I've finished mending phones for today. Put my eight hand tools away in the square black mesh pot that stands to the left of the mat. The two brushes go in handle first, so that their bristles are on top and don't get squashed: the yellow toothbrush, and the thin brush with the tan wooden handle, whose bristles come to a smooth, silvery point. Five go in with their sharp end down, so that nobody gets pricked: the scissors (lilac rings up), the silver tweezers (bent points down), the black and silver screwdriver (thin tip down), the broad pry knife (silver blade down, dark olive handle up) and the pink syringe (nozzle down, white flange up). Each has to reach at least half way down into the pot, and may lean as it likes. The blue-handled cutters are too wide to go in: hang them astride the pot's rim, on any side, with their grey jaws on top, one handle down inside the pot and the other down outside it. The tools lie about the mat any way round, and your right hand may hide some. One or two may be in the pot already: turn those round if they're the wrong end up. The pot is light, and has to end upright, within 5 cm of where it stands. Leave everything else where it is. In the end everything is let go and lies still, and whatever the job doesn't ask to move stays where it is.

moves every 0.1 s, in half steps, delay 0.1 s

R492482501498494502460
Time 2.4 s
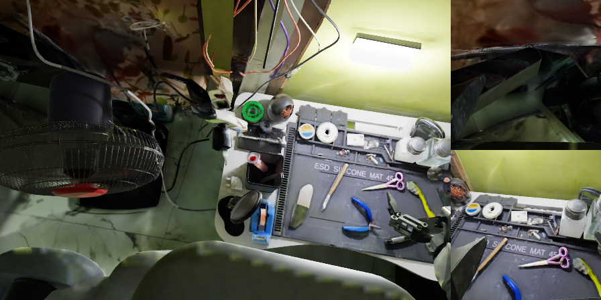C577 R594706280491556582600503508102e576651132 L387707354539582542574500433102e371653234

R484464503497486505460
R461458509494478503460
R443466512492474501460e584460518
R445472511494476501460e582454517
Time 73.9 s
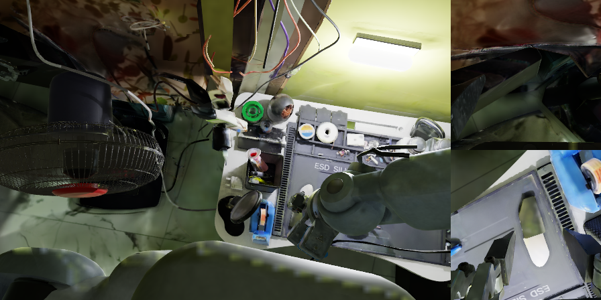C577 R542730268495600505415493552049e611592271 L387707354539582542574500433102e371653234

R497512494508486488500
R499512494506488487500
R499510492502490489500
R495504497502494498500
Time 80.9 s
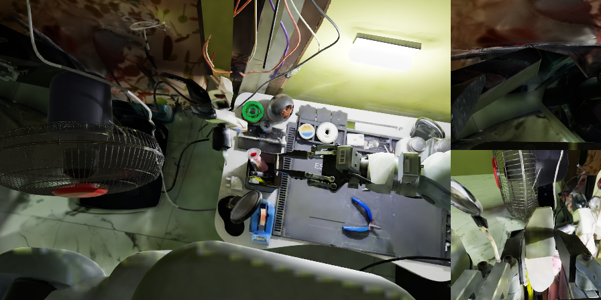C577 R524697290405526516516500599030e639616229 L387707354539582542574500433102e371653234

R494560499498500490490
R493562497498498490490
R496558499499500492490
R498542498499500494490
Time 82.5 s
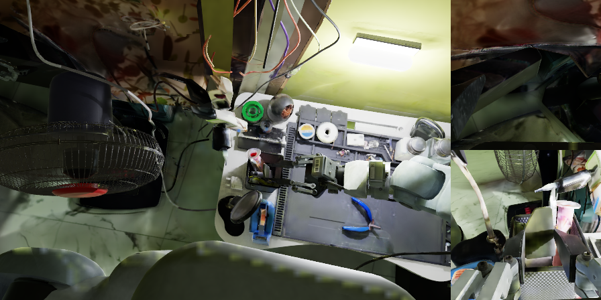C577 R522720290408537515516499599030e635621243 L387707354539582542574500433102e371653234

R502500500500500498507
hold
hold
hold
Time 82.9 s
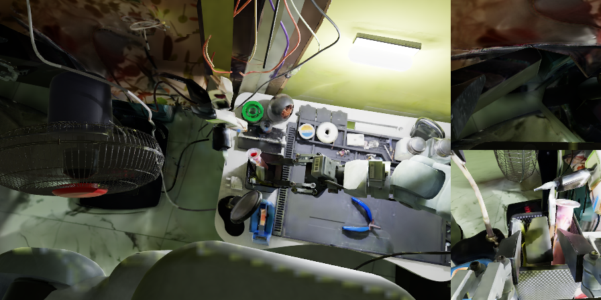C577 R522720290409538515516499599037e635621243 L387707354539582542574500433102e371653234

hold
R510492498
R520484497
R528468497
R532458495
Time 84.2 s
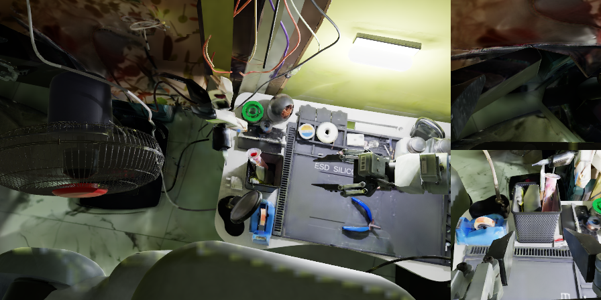C577 R547712289417554512511495599050e640610221 L387707354539582542574500433102e371653234

R565512499501496484500
R578512507503498481500
R548504508502498489500
R549508504500498488500
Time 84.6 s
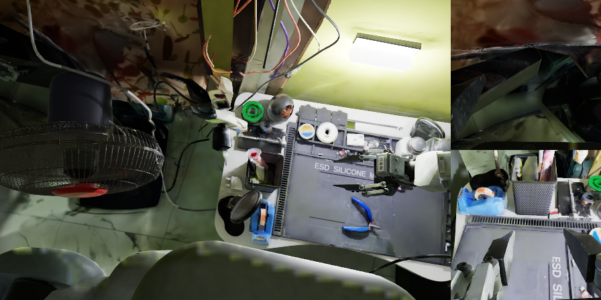C577 R559714288423563510508493599050e641610215 L387707354539582542574500433102e371653234

R563514500501496484500
R578516503503496481500
R576518504501496480500
R576520504502496477500
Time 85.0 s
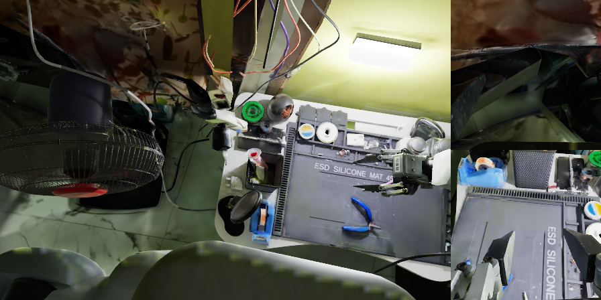C577 R571717288430571508504492600050e641610212 L387707354539582542574500433102e371653234

R560514504503498481500
R557516501501496480500
R563520502502494475500
R561520502502494473500
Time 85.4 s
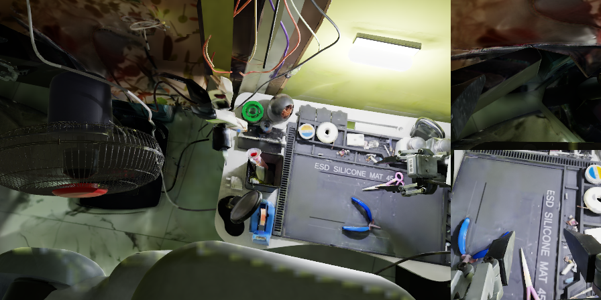C577 R584721288442581507499491600050e641609210 L387707354539582542574500433102e371653234

R555518501502494473500
R545514501502494473500
R536514500502492473500
R528512499502492473500
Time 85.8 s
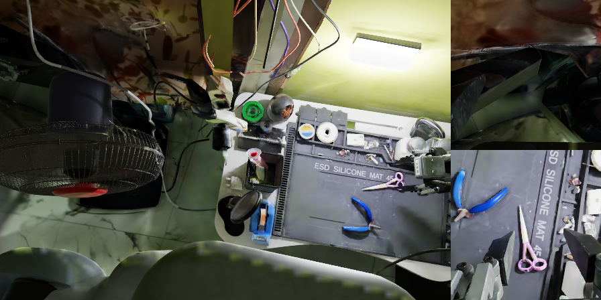C577 R595725289459591506493490599050e641608209 L387707354539582542574500433102e371653234

R522512498501492471500
R516510501503492471500
R514508500502492473500
R514510500502492473500
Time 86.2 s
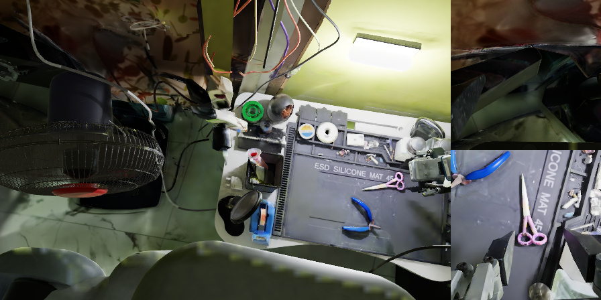C577 R601728289478597506486491599050e641607211 L387707354539582542574500433102e371653234

R514510500502490473500
R504506497502494486500
R502506498500496490500
R510510500500496488500
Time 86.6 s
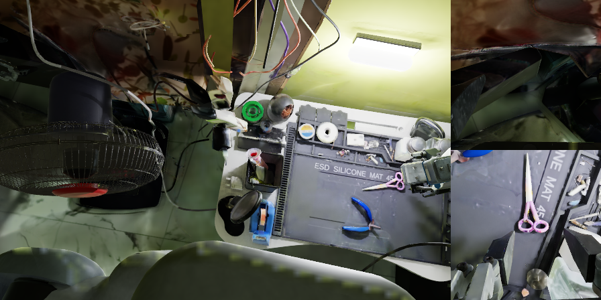C577 R604729289493600506481492598050e640605215 L387707354539582542574500433102e371653234

R508510501500496488500
R506512497499498494500
R502514498
R504514499
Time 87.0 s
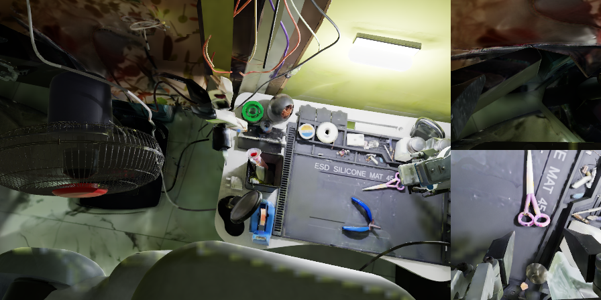C577 R606731289498600507479493598050e640604218 L387707354539582542574500433102e371653234

R506510499
R504506499
hold
hold
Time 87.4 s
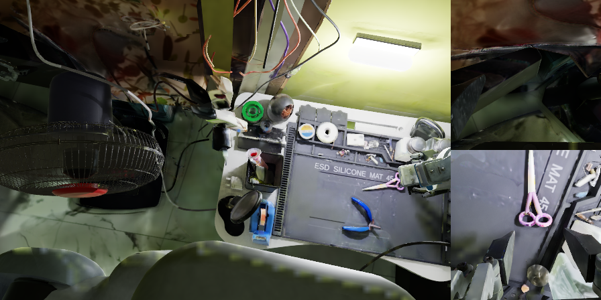C577 R606733289498600506479494598050e640604219 L387707354539582542574500433102e371653234

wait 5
R498522500
R498538502
R500534498
R502526500
R500524500
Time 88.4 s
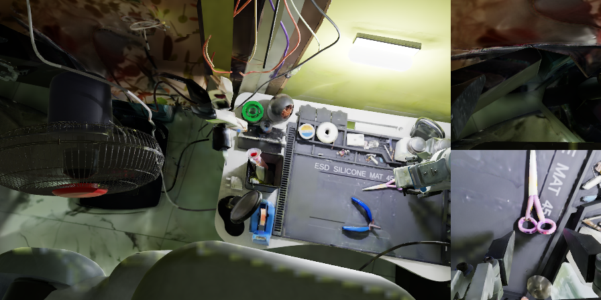C577 R606739289498600506478494597050e639605224 L387707354539582542574500433102e371653234

R500522500
R500518500
R502516502
R502512500
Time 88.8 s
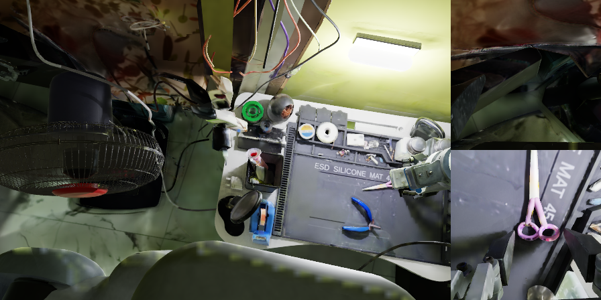C577 R606743289498600506479494597050e639606226 L387707354539582542574500433102e371653234

R501506496
R501504494
R502504489
R502504486496500499500
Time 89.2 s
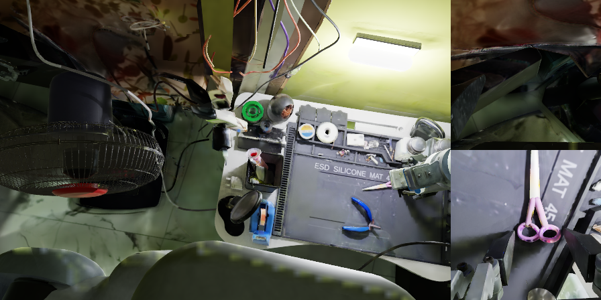C577 R606744289499600507478493597050e639606227 L387707354539582542574500433102e371653234

R502506486494500499500
R502506488491500497500
R502506488494502499460
R502508488496502501460
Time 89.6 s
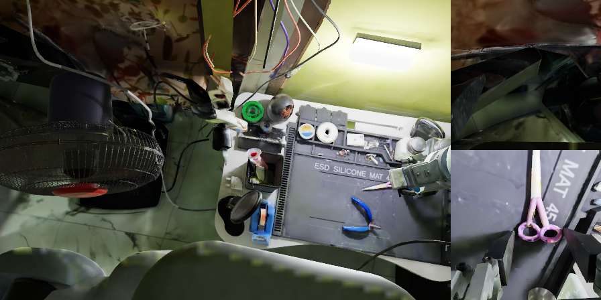C577 R606744289499600505478495597047e638606228 L387707354539582542574500433102e371653234

R502508486498502500460
R502504488498502500460
R502504488498502500460
R502504489
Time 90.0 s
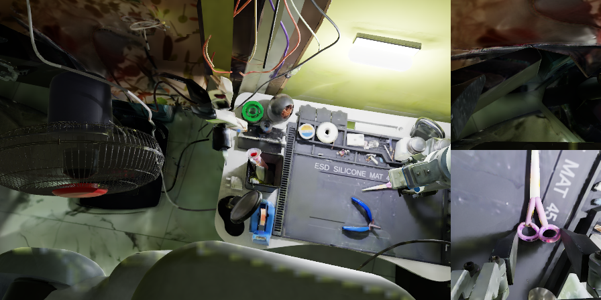C577 R606744289499600504478496598043e639606228 L387707354539582542574500433102e371653234

R502504489
R502504489
R502504489
R502504489
R500504490
R500504490
R500504490
R500504490
R500504490
R500504490
R498484490500498500490
R496464490500494500490
R485442505510480498490
R476430514520468497490
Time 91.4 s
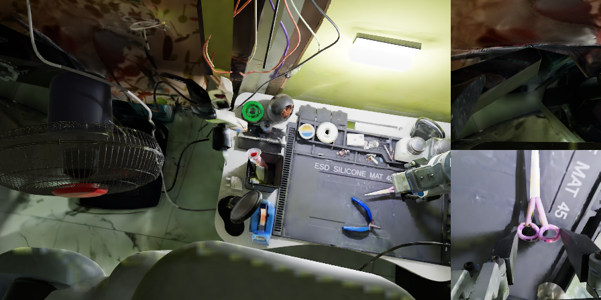C577 R607740286500600504475496597043e639605223 L387707354539582542574500433102e371653234

R461432507520466501490
R452436506520464501490
R448440507520464501490
R444442505521464503490
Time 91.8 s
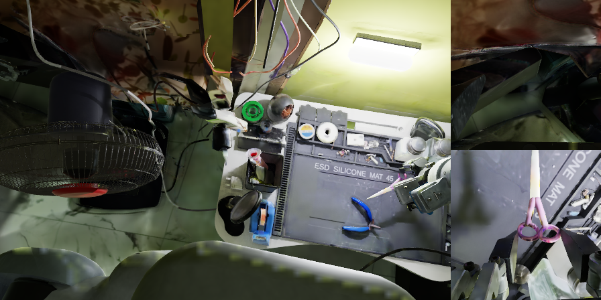C577 R601728287499598517452485586043e640607208 L387707354539582542574500433102e371653234

R444446507521464505490
R442450508521466505490
R444454507523466504490
R442454508523466504490
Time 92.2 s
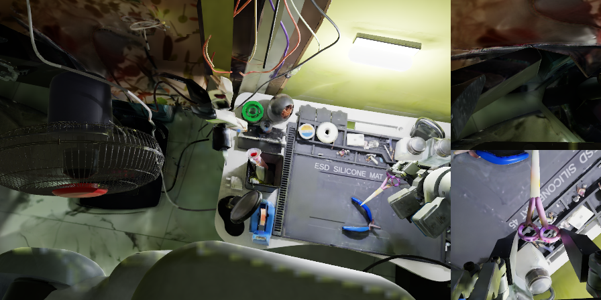C577 R591719287492595529432473568043e639617192 L387707354539582542574500433102e371653234

R442456508523468504490
R443456510525466504490
R442460508525466506490
R444464505523468506490
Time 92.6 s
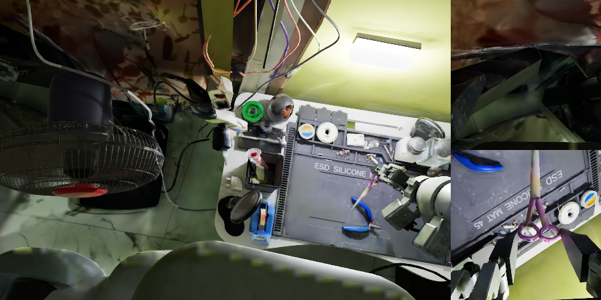C577 R580711288481589541419462545043e635629179 L387707354539582542574500433102e371653234

R446466505523468506490
R446468505523468506490
R448472503523468506490e487498474
R448472503524468508490e495484481
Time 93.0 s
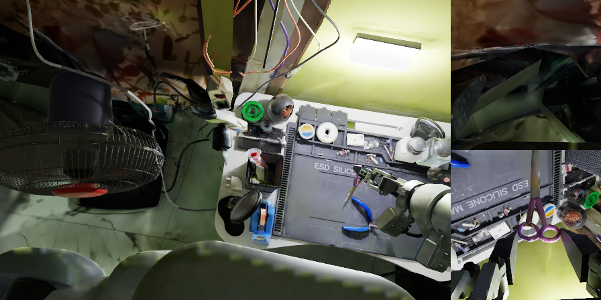C577 R569705289467581549413453518043e630636170 L387707354539582542574500433102e371653234

R451476500521468507490
R454478502523470506490
R454480504524470508490
R454480502524470508490e514464512
